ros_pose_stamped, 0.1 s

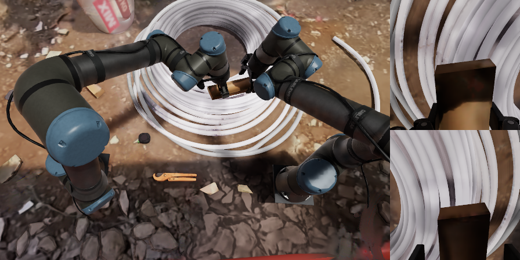R 377 -201 321, -7 21 -98, -95 -31 0, 87. L 348 -112 309, 7 -20 -98, 95 31 0, 56. Camera -168 -13 1194, 35 0 -94, 6 -100 2
right_pose: {position: {x: 0.3771, y: -0.2010, z: 0.3209}, orientation: {x: -0.805, y: 0.582, z: 0.090, w: 0.065}}
right_gripper: {position: 0.0870}
left_pose: {position: {x: 0.3484, y: -0.1121, z: 0.3092}, orientation: {x: 0.583, y: 0.806, z: -0.063, w: 0.086}}
left_gripper: {position: 0.0558}

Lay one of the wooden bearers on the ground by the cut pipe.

right_pose: {position: {x: 0.3771, y: -0.1979, z: 0.3075}, orientation: {x: -0.806, y: 0.582, z: 0.090, w: 0.064}}
left_pose: {position: {x: 0.3484, y: -0.1120, z: 0.3093}, orientation: {x: 0.583, y: 0.805, z: -0.063, w: 0.086}}
left_gripper: {position: 0.0156}
